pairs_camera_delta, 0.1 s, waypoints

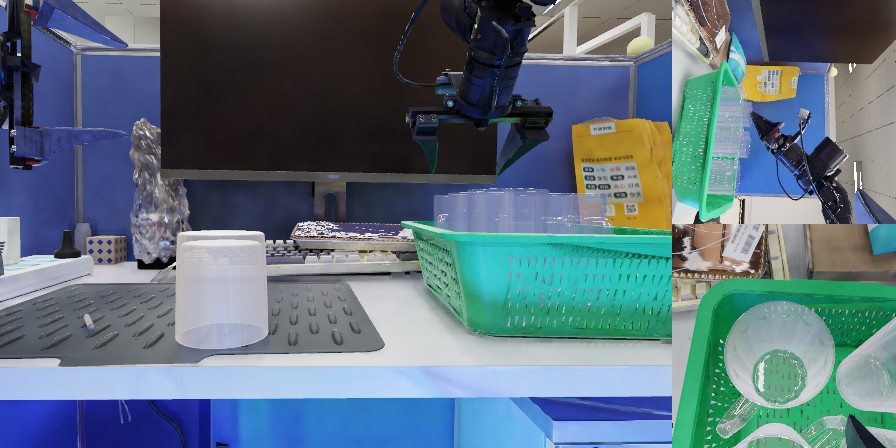R 170 -76 550, 1 70 71, 100 1 -2, 86. L -218 -133 415, 75 -1 67, 1 -100 -2, 88. Camera 119, 1 -100 -4

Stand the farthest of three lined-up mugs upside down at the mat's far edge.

R: position x=+6 y=+1 z=+8 rotation rx=+1.1 ry=+0.5 rz=+0.0 grip=+1 | L: position x=+0 y=+0 z=-1 rotation rx=+0.0 ry=-0.4 rz=+0.0
